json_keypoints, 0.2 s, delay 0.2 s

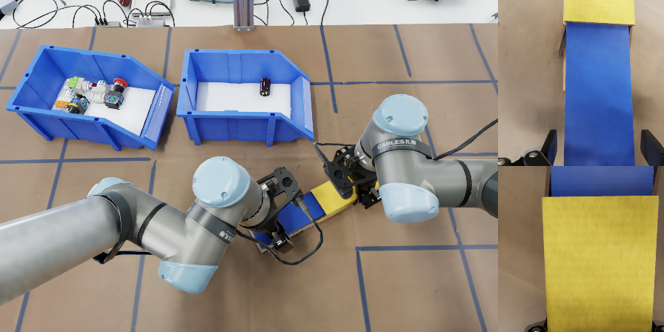R 450 -242 21, 0 1 -100, 89 46 0, 68. L 358 -65 43, 5 -35 -93, -88 -45 12, 79. Camera 152 2 771, 44 -1 -90, -2 -100 0
{"right": {"points": [450.4, -242.8, 141.1, 410.7, -262.2, 21.2, 489.1, -221.7, 21.1]}, "left": {"points": [351.6, -22.8, 154.6, 314.1, -87.8, 48.6, 401.8, -43.0, 36.6]}}

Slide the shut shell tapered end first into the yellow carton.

{"right": {"points": [450.2, -242.7, 141.2, 419.0, -257.9, 21.1, 480.9, -226.0, 21.2]}, "left": {"points": [333.2, 8.1, 154.6, 301.1, -61.4, 49.6, 389.5, -16.6, 40.2]}}
